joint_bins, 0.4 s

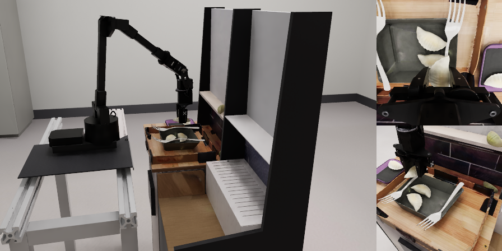R joints 15 6 31 0 52 16, 265 68 75, 0 -1 -100, 2 100 -1, 31. Camera 45 -1062 451, 20 92 -33, 98 -21 0

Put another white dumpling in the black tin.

112 125 131 127 128 55 37
